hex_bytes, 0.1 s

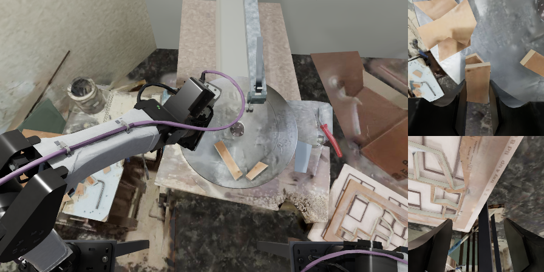R 600 989 -96, 3 100 0, -23 1 -97, 70. L -33 707 241, 25 90 35, 84 -3 -53, 29. Camera 738, 0 95 32, 100 0 0

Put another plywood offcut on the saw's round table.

800800800800800800308800800800800800800DBE
